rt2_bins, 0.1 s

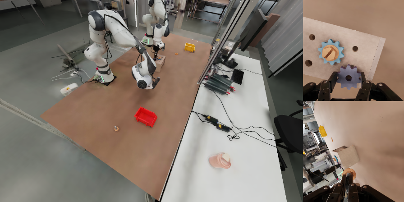R 502 -394 199, -21 87 -45, -26 -49 -83, 9. L 376 -39 148, -1 0 -100, 36 -93 0, 52. Camera 853 -1147 882, -23 55 -80, 88 46 6

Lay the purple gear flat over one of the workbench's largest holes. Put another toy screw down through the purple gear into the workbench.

0 127 128 130 128 129 129 255 129 128 130 128 127 128 221
